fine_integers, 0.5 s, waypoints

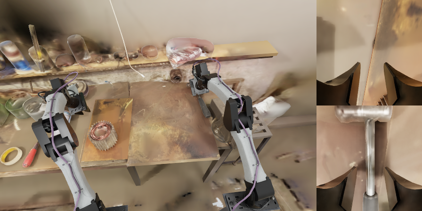R 613 -236 22, 59 -2 -81, 8 -99 9, 48. L 520 441 63, 50 -13 -86, 13 -96 23, 40. Camera -94 65 807, 63 -4 -78, -10 -99 -3
61259,-23553,2160,29267,1616,9537,4778,52003,44148,6329,28424,2781,7465,4001

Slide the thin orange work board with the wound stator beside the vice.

55666,-20925,10710,28384,4473,10488,4762,52002,44147,6324,28424,2782,7462,4017
